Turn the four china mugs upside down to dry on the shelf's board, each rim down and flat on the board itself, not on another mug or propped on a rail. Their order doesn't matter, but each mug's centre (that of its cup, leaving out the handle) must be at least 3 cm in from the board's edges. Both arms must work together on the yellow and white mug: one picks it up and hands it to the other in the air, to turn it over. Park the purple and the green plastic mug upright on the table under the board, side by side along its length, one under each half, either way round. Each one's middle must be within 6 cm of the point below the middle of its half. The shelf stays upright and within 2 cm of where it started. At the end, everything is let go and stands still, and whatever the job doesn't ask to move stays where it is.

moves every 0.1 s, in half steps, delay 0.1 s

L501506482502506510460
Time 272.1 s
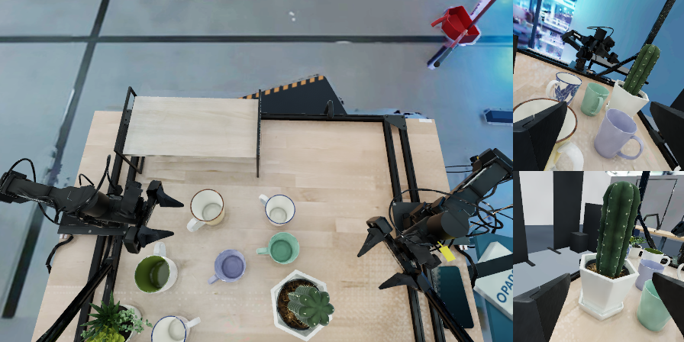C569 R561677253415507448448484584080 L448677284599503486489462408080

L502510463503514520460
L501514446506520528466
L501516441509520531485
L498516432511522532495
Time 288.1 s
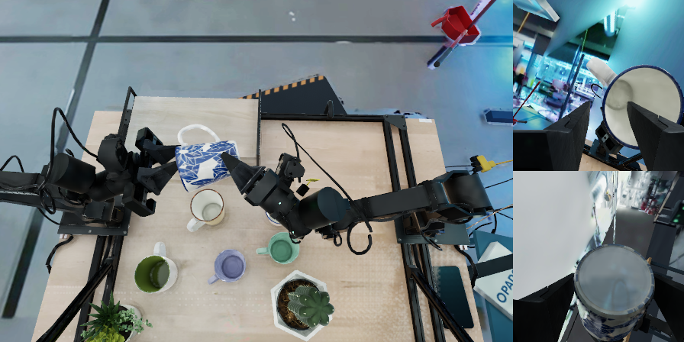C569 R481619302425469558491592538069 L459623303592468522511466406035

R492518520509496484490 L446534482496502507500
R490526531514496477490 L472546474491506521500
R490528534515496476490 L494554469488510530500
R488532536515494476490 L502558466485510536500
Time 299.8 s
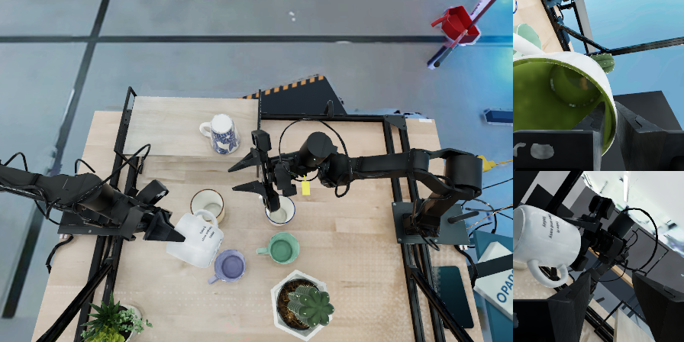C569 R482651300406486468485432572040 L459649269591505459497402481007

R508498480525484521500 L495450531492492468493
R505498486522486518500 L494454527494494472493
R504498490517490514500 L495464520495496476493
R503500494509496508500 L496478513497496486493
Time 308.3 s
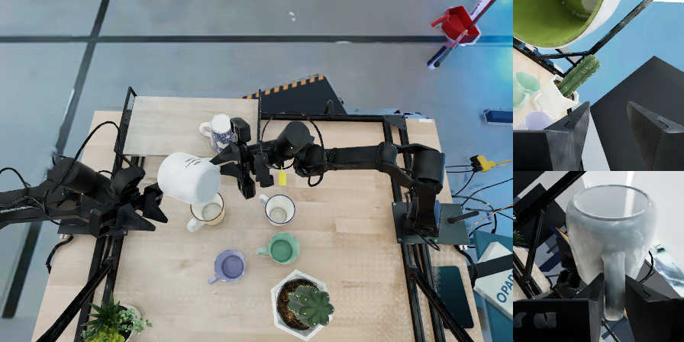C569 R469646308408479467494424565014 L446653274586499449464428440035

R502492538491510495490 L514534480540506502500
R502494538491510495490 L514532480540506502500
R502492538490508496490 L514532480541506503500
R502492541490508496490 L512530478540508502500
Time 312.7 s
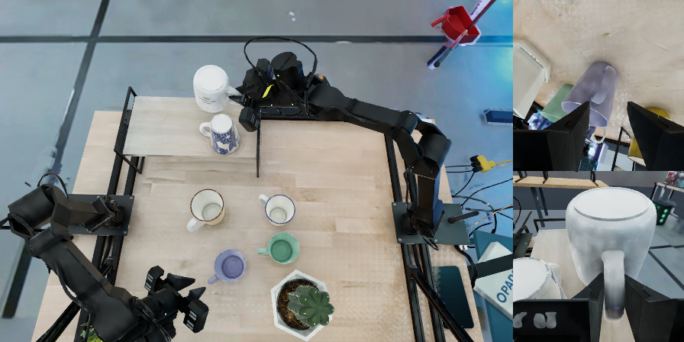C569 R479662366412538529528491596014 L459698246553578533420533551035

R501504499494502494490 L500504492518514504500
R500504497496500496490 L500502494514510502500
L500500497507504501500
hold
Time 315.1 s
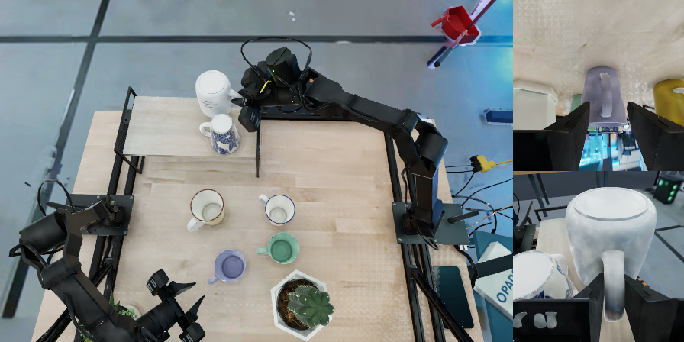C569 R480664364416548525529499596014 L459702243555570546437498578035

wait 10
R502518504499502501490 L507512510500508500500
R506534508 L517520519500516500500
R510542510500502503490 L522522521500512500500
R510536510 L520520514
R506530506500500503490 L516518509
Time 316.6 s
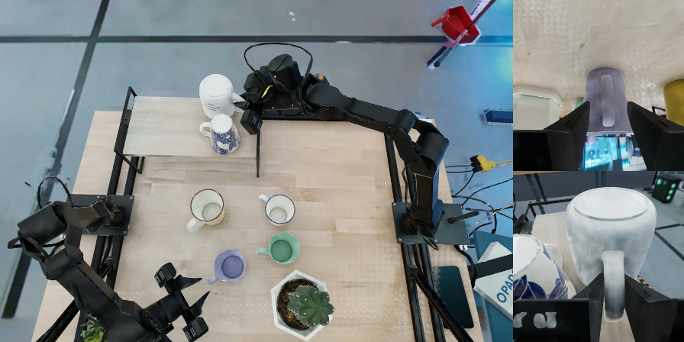C569 R482671366416547527530500595014 L462706246558570542442499582035

R503522503 L513516510
R501514501 L509508505
R500512500 L509508505
R500514503 L507510504
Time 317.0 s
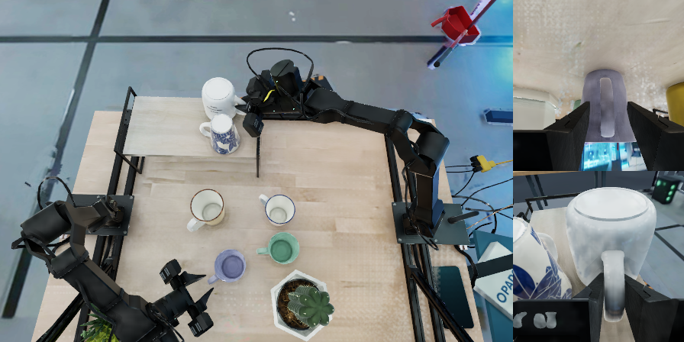C569 R482674366415546526530500595014 L464708248558570542442499582035

R500514500 L504508504
R500510500 L504508504
R500510500 L504506504
R500510500 L506506503
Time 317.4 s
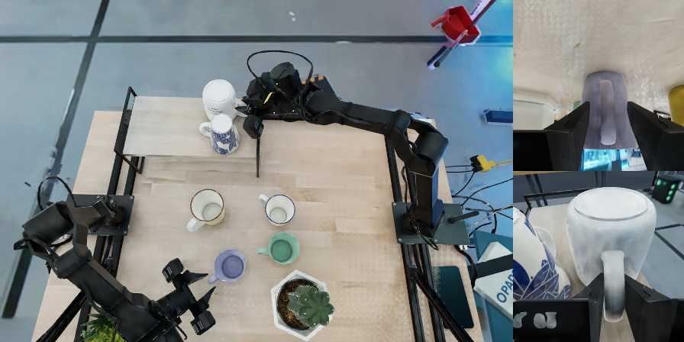C569 R482677366415546526530500595014 L465710249557570542442499582035

R500510500 L506506503
R500512500 L504506504
R500506500 L503504503
R500508500 L501502501500500500464
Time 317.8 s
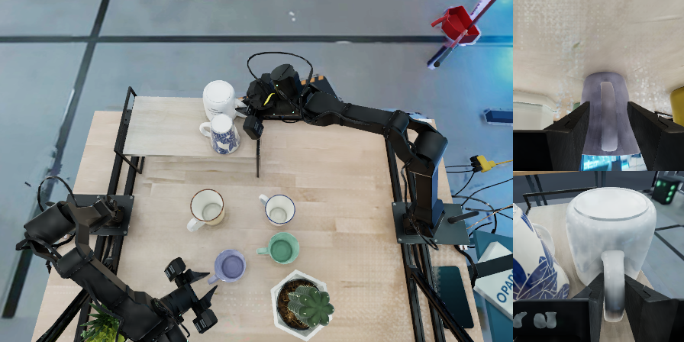C569 R482677366415546527530500595014 L466711250557571542442499582035

R500506497 L500500500500500500464
R500506500 L500500500500500500477
R500506500 L500500500500500500488
R500506500 L500500500500500500488
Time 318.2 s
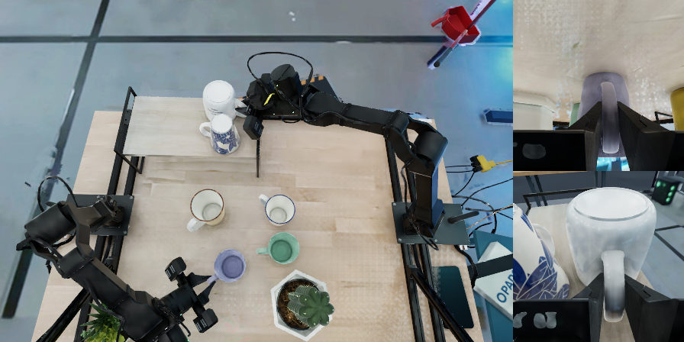C569 R482677366415545527530500595014 L466711250557571542442499582012

L500500500500500500488
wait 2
R500504500
hold
R500502500500500500527 L500472500
R501500499500500500527 L500442500
R500502500500500500522 L495428511501498496490
L489430526501498493490
L489442526501498493490
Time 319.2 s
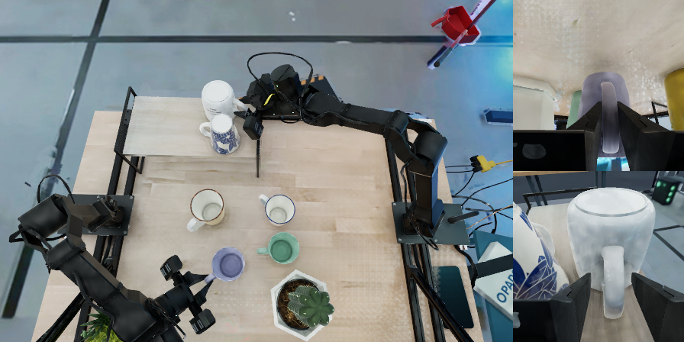C569 R482678366415545527530500595039 L465699252558569543442499581012

R511492497 L487448534501496490490
R522488494 L480450544503494489490
R527486492 L479450549504494487490
R534486491 L479450551502494486490
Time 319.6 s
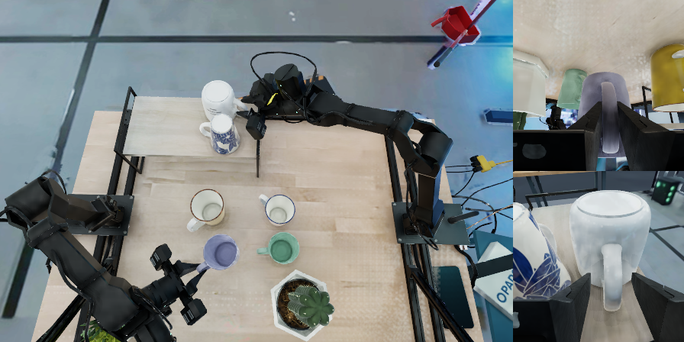C569 R485676365415545527530500595039 L462688259562564545440502580012

R541482486 L477452553501494487490
R534484488 L480464542501494490490
R539482485 L477470542501494493490
R550474482 L476468549501492490490
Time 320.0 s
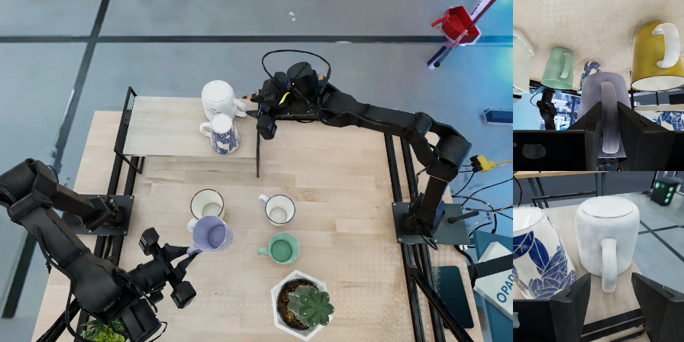C569 R493672363415545527530500595039 L458680268565559548437506577012

R549484463494498492500 L468474557503488491490
R538496448490496485500 L465480560501486493490
R528510436488494481500 L463486562500486494490
R522518436487494479500 L465492560500486494490
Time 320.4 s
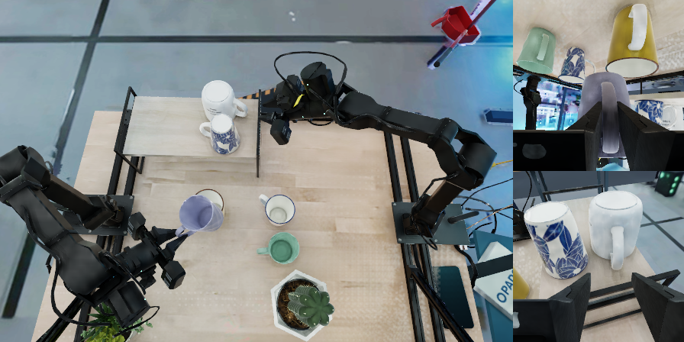C569 R501670354418553522528503596039 L451675279563556554431509572012

R518524434487496479494 L461498559500482497490
R517526436488496478494 L459504558499480499490
R517526436491496480500 L456510555499478499490
R518526437490498482500 L453516555499478501490
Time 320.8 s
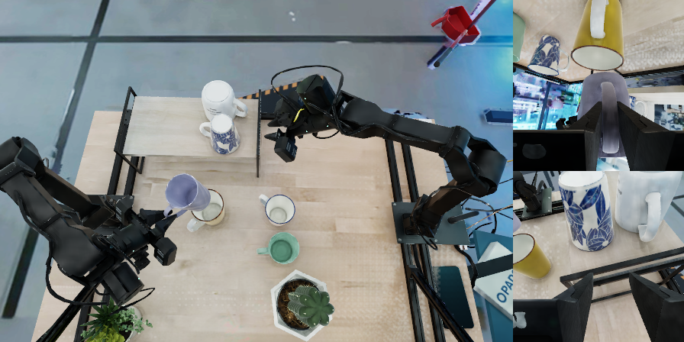C569 R505674341427566515525506597034 L443675291557555562422511562012

R520528436490498482500 L452526548497474503490
R521530440488500481500 L453536544496470504490
R521528440491502480500 L461550529493470507490
R522530439491504480500 L469560518493470510490
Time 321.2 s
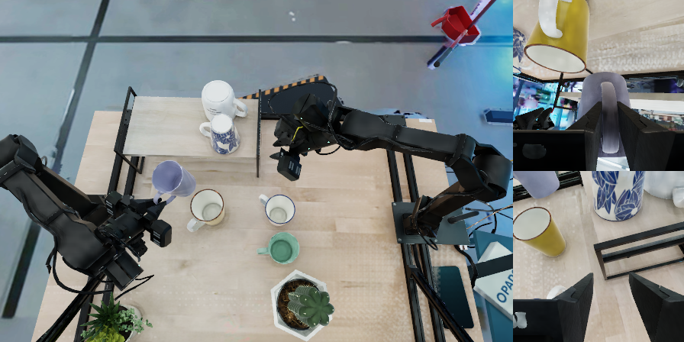C569 R508680328436576509526511596034 L434682299542558570411510545012

R522530439490504482500 L482566505492476512490
R523528441491506483500 L489570497490482510490
R521524446491508483500 L496564496490490510490
R519522451491510483500 L497558497490494510490
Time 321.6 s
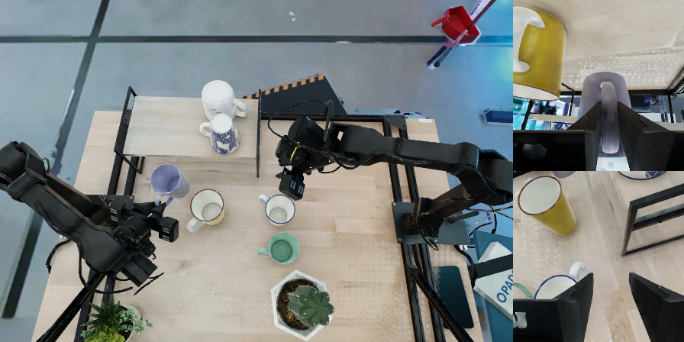C569 R513685316446584507531513594034 L431695299529565570406507532012

R516518460491510486500 L500550503492500509490
R515516464493512487500 L502542507493506507490
R509508481497508492500 L502524504496506504490
R509508484497508492500 L502518510497510503490
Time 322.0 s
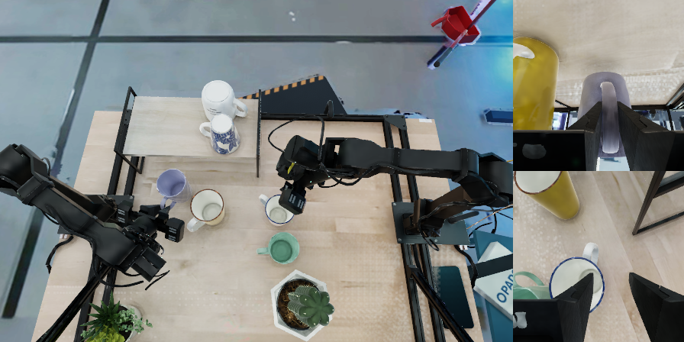C569 R516688309454589506540514591034 L431703300526570566406503534012

R508508483495508490500 L503518511499514504490
R505508483496506493500 L503514511500510503490
R505506489496508493500 L505510510501510501490
R507506490497510492500 L505508513501512501490
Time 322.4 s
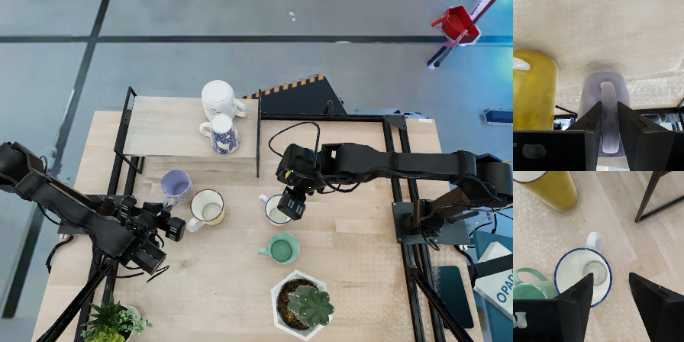C569 R517689306459591505544515589034 L431706302529571564408502540012

R505504489497510492500 L503508511500512503490
R504504490496510493500 L503506508501510501490
R503504491496508493500 L503504508503508500490
R505506491497510492500 L505504510503508500490
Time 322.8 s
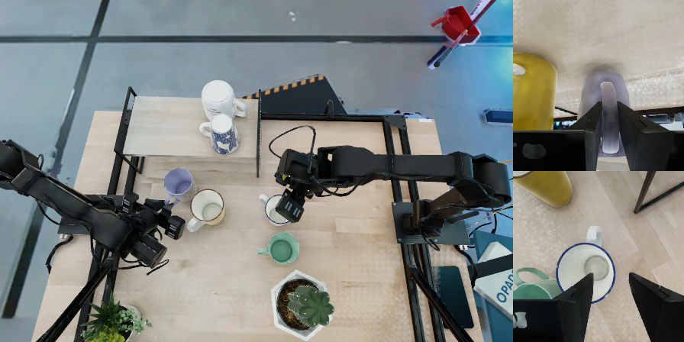C569 R518690304464593505551515585034 L432707304533571562412499548012

R503502494498506496500 L503502506
R503502494497508494500 L503502506501506501490
R503504494496510493500 L503504508503508500490
R503502494496508493500 L500502508504508501490
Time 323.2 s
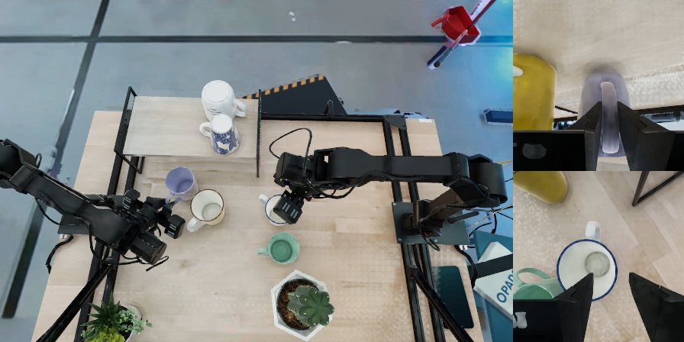C569 R519691303469595505557514581034 L433708306536571561414499552012

R503502497
hold
hold
hold
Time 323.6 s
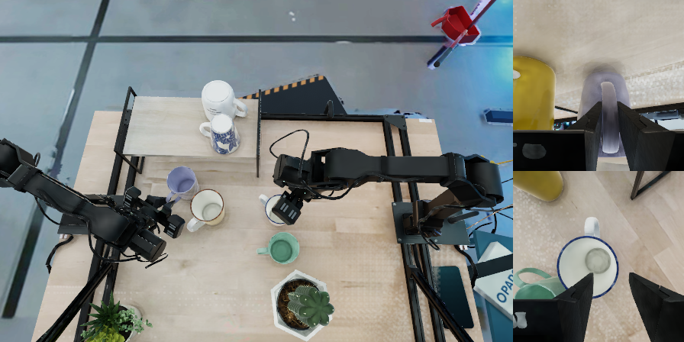C569 R519691302471595505558514580034 L433708306537570561416498553012

hold
R503514506501502501500 L492502526500484500490
R506526508501506501500 L484504551500468500490
R504532507 L478504564500464500490
R502528507500504500500 L475502564500468500490
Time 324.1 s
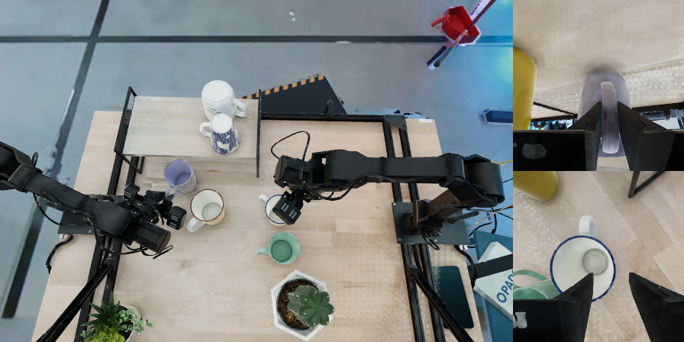C569 R520695303470595506560514579034 L430708314526570566408498538012

R499524504 L475500561500470500490
R497524503 L477500559500470500490
R496522502 L480500553500472500490
R494520500 L481500549500476500490
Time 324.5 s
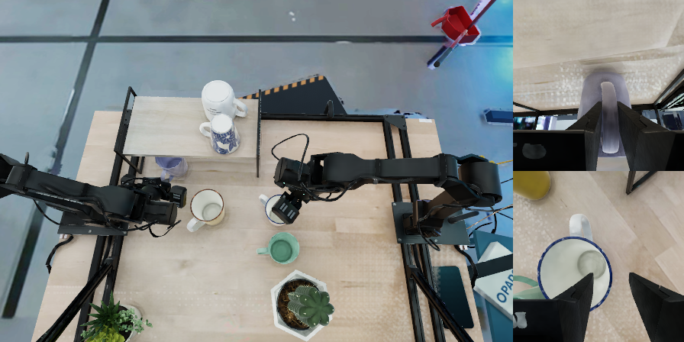C569 R519699304470595507561514578034 L425708326512570571402499518012

R496518502 L486500541500482500490
R494516500 L487500537500484500490
R496510502 L493500519500492500490
R497510500 L493500516499492501490
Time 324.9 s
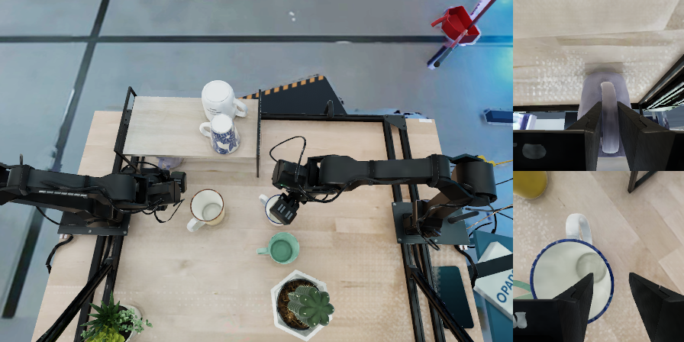C569 R518702304470595507561514578034 L422708333504570571400498507012

R497508500 L495500520500490500490
R497506500 L496500516499492499490
R500508500 L497506509500496500490
R497510500 L497510509
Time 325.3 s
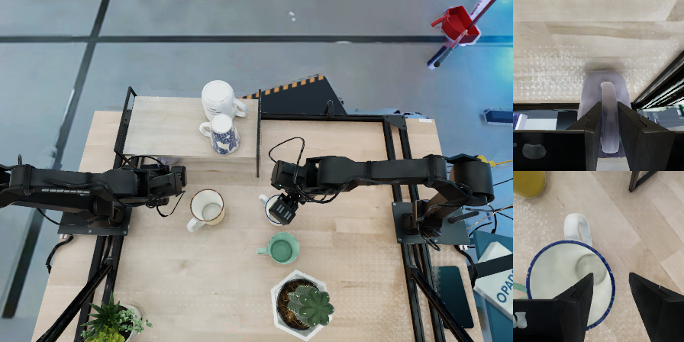C569 R518704304470595507561514578034 L421709335501570571400498503012

R499508501 L499508507
R497504500 L500506503
R499506499 L501508501
R497506500 L500510500
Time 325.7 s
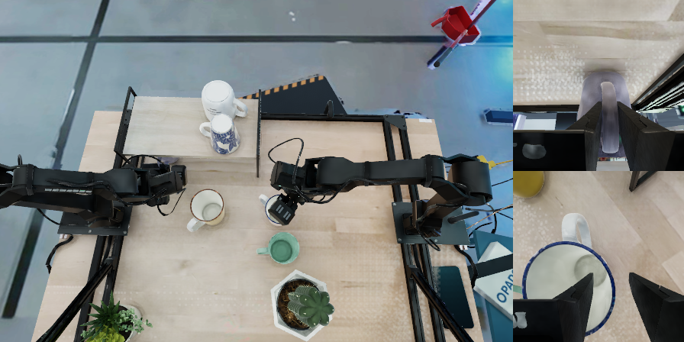C569 R517705305470595507561514578034 L421711336500570571400498502012

R499506501 L500510500
R497506500 L500510500
R499504499 L499510499
R499502499500500500466 L500506497
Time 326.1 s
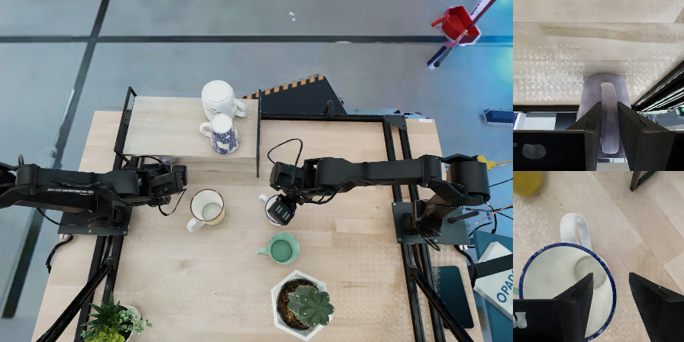C569 R517706305470595507561514578034 L421712337500569572400499502013

R500500500500500500466 L497504497
R500500500500500500478
R500500500500500500493 L499504499
R500500500500500500494 L499504499
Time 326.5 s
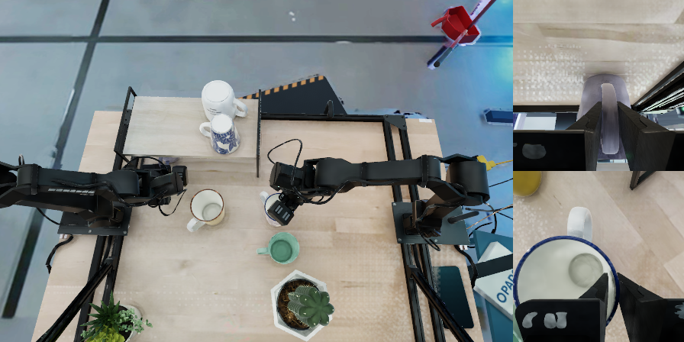C569 R517706305471595507561513578007 L421712337500569572400498502013

R501500499500500500494
L499504499
L499504499
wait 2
L499502499499498501526
L499502499499498501526
L500500500500500500521
L501496501501500499505
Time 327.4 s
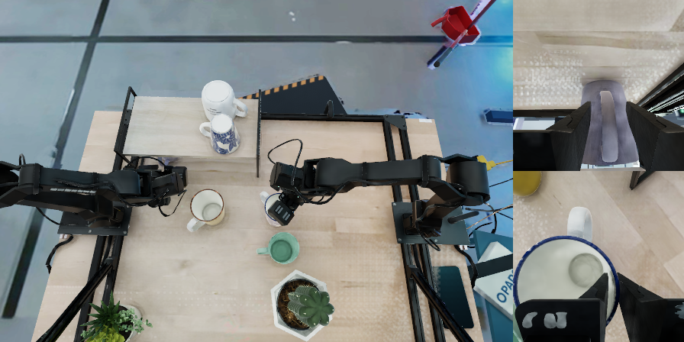C569 R517706305471595507561513578007 L421713336499570571400498501036

hold
hold
hold
hold
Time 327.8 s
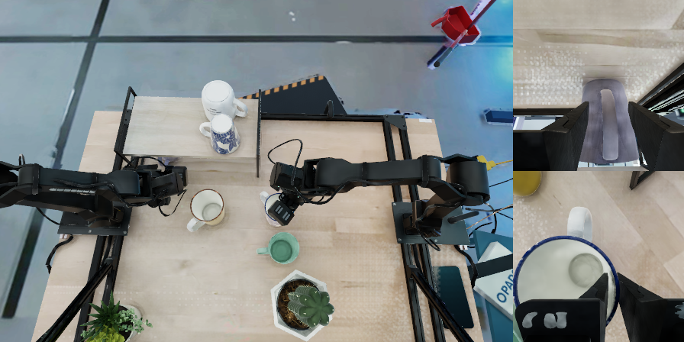C569 R517706305471595507561514578007 L421713336499570571400498501037

hold
L501496482
L502492463
L499490449
L497488442497500500500
L508470445494500492500
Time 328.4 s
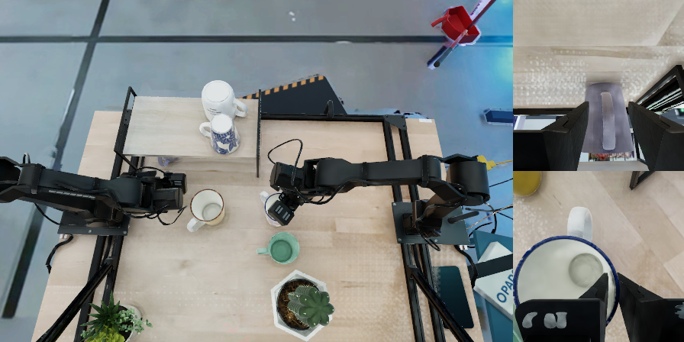C569 R517706305471595507561514578007 L421710327500570571400499502037

L519452451493500485500
L513464471494500489500
L512470490495502487500
L517466500494502483500
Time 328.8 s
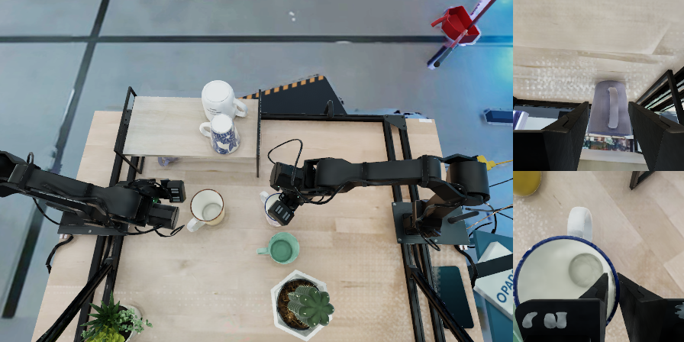C569 R517706305471595507561514578007 L424703321507573568400508502037

L523460497491504480540
L523458497491502480540
L522460494491504483530
L521460492491504483511
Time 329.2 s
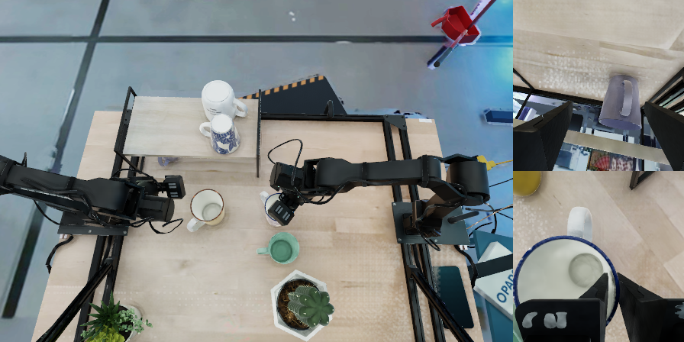C569 R517706305471595507561514578007 L429695320518575564402521503077

L521462490492506482500
L521462490492506482500
L519464488491506483500
L518462487490506482500
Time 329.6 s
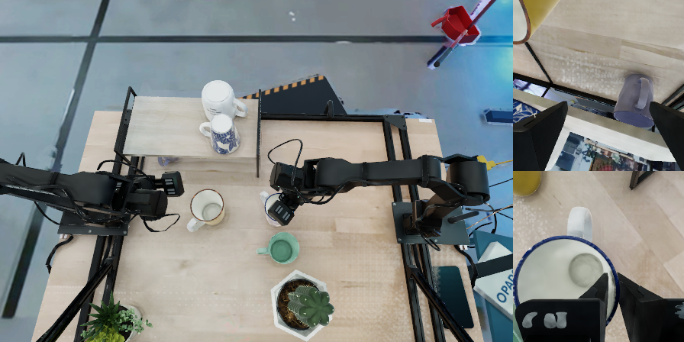C569 R517706305471595507561514578007 L433687318529576559406533505079

L515462487490506482500
L514464485492506482500
L514464485492506482500
L512464484491506483500
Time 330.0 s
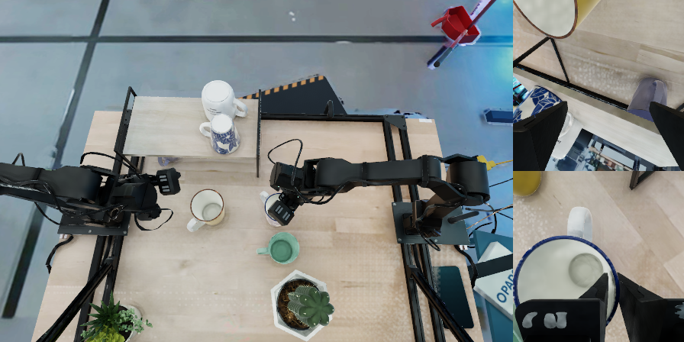C569 R517706305471595507561514578007 L436680315541574553411545507079

R500472500 L512462484490506482500
R497442500 L509464484491506480500
R486424500493502510494 L509466484491508483500
R477426501488504519494 L511464483491508483500
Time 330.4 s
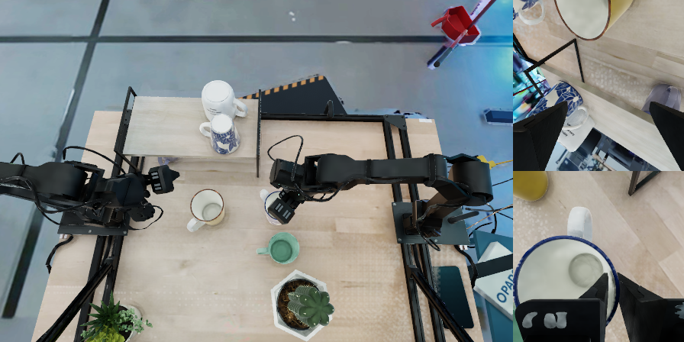C569 R517697305469595506561515578007 L439673312552572546417556507079

R483454500489504514494 L507478490495504490500
R476466496485504519494 L507478490495504490500
R466466498481506526494 L510470487493506485500
R460458495475506532494 L511462483491508480500
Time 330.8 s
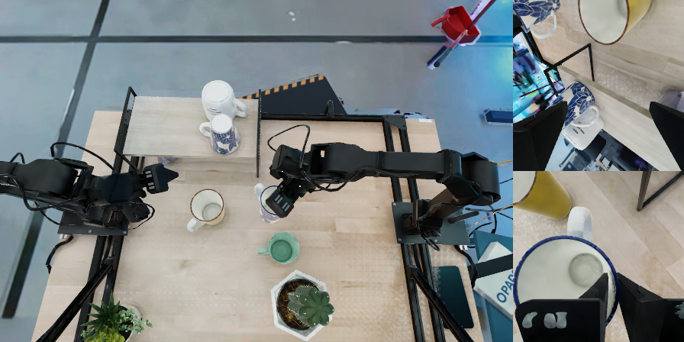C569 R511689305456590497561532573007 L440668310560569541423563507079

R459456497475506532494 L509462481491508483500
R459458491475504532494 L508464483491506483500
R460458490475504532494 L508462483491506483500
R460454490475504532494 L508462483491508483500
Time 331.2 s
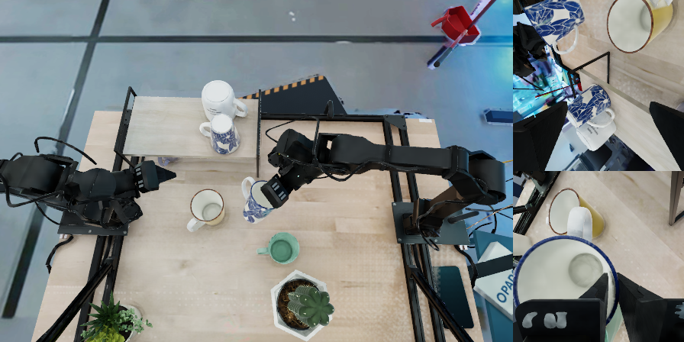C569 R503681303437577485554556563007 L442660306570563534432573507079

R462454491474502530494 L508462483491508483500
R460452493473502532494 L508464483492508482500
R460452493473502532494 L508462483491506480500
R462450491474502530494 L508462483490508482500
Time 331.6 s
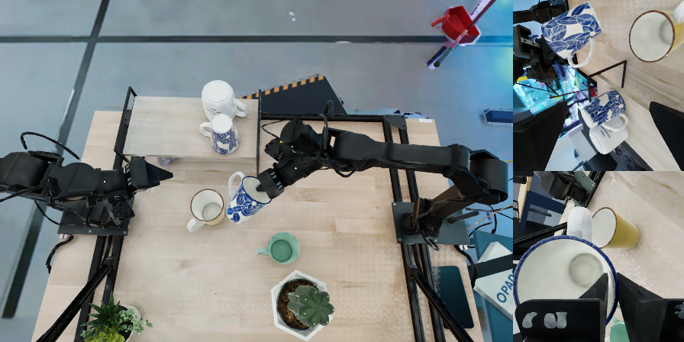C569 R495672302422558474541577549007 L444653303579555527442581506079

R462450494474500530494 L508462483491508483500
R462450494474500530494 L507460484491508483500
R463448492472500529494 L508460483491506483500
R463446495472498529494 L507460481491508483500
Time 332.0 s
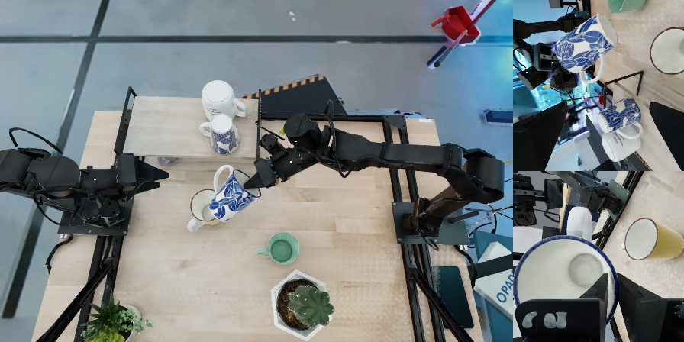C569 R487662301413535467524591533007 L446645300586547519452588503079

R464446494471498530494 L507462479491510483500
R463444495473498532494 L507460484490508482500
R465444497474498530494 L507460484490506482500
R467446494472496529494 L505460483491506483500
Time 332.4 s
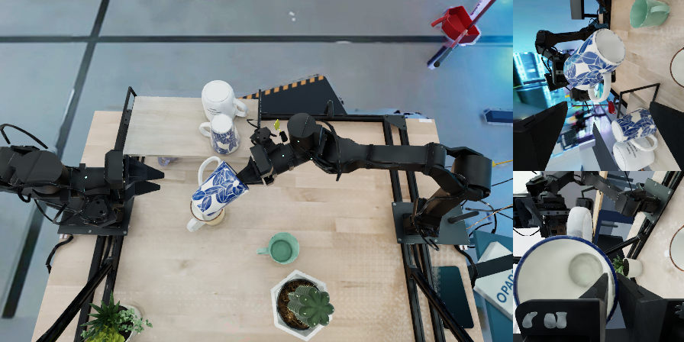C569 R480652300408510461504599514007 L448637296592537511463593499079

R469444498472496529494 L505460483491508483500
R470444497473494532494 L507460484491508483500
R472444498473494532494 L505460483491508483500
R474444498474494530494 L504458482491508483500
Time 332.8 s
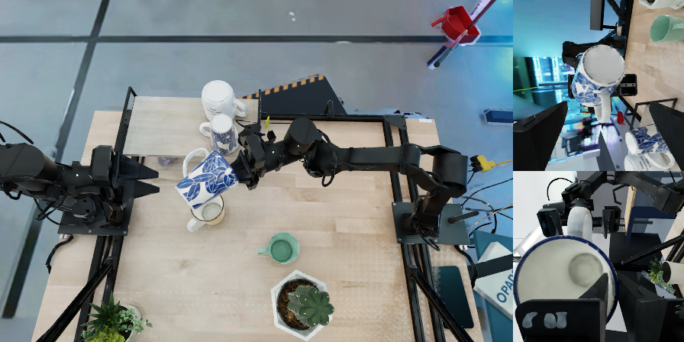C569 R473642299411483459484599495007 L449629292596526505474596495079

R477446498472494529494 L505460483491508483500
R486468498483498517494 L504476490493506490500
R496488499493500507494 L501492496
hold
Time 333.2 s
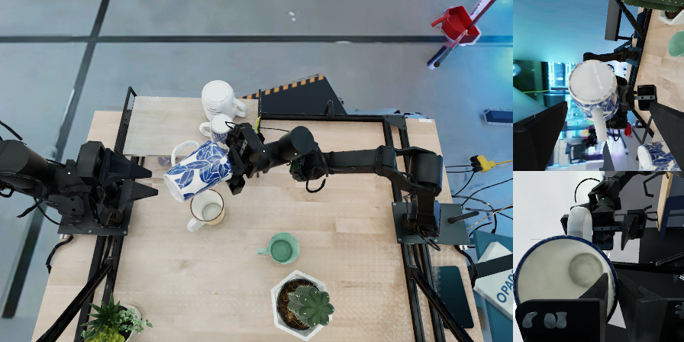C569 R470636298414467460472594483007 L450624290598519500481598491079

hold
R500496503
hold
hold
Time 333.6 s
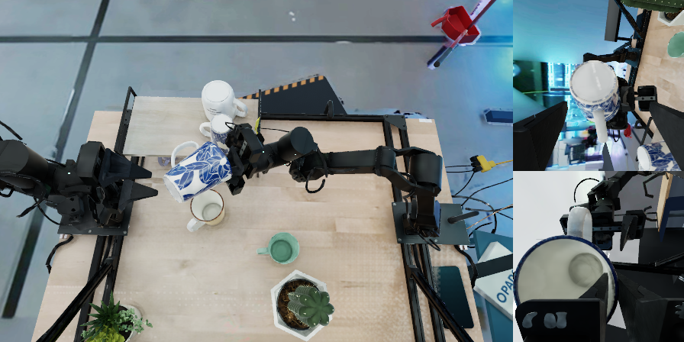C569 R470636298415467460472594483007 L450624290598519500481598491079

hold
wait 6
L510492501488500492500
L521484504477500484500
L530486503480500486500
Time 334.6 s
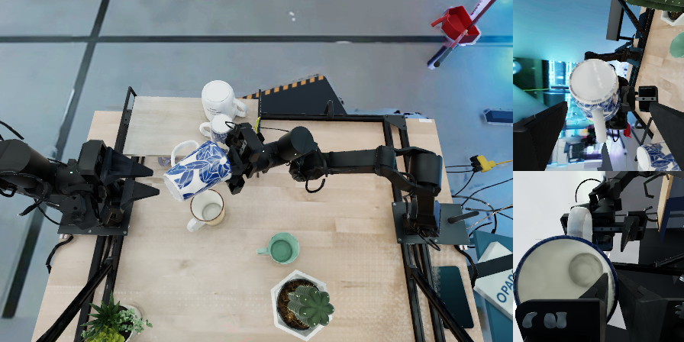C569 R470635298415467460471594483007 L452623291599514499486598483079

L535492500488500492500
L534498499496500496500
L532502498
L528504499
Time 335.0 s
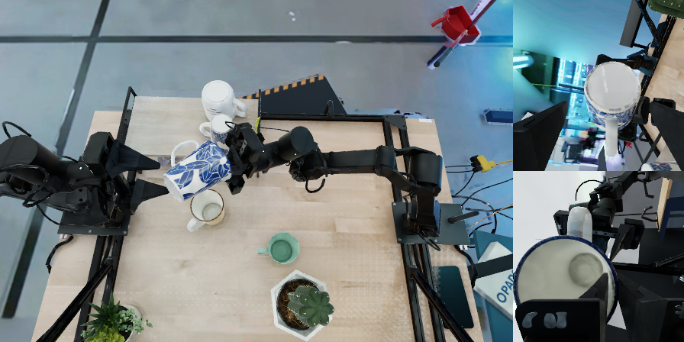C569 R470635298415467460471594483007 L457621291600508499492597478079

L524502498
L514500500
L511500500
L511498500
